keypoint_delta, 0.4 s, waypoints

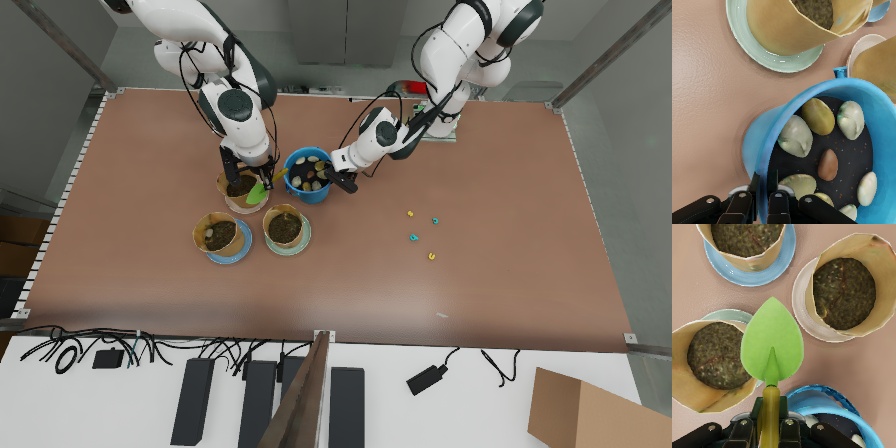R -220 756 398, -7 100 2, -32 -4 95, 17. L -11 872 469, -45 89 6, -80 -44 40, 10. Camera 1047, 1 95 31, 100 -1 0

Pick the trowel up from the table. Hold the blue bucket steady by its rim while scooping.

R575505667535492474530502430 L502500500510505498494496506
